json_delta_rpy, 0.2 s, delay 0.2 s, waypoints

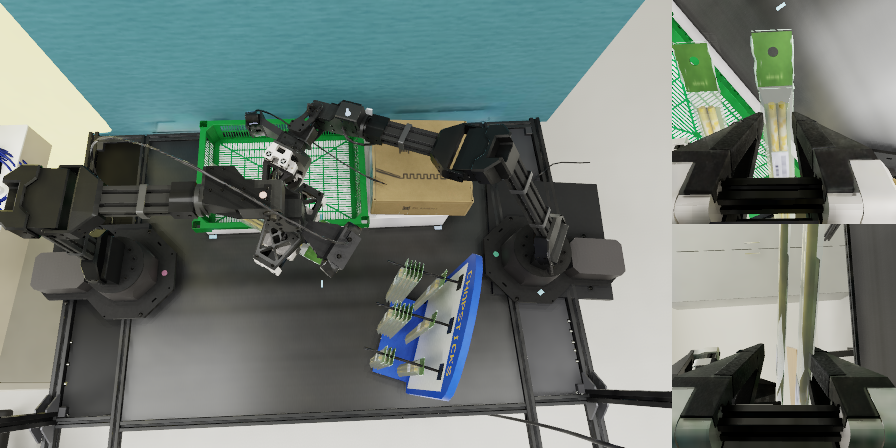R 74 119 232, -85 51 -13, 10 -8 -99, 28. L -11 64 243, -2 -3 -100, -84 55 0, 21. Camera -251 1 1032, 33 -1 -95, -4 -100 0

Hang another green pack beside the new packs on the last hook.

{"right": {"position": {"x": -0.2, "y": -0.2, "z": 0.1}, "rotation": {"roll": 0.0, "pitch": -0.1, "yaw": -0.1}, "grip": 0.32}, "left": {"position": {"x": -50.8, "y": -18.0, "z": 10.0}, "rotation": {"roll": -17.2, "pitch": 7.5, "yaw": 1.7}, "grip": 0.00}}
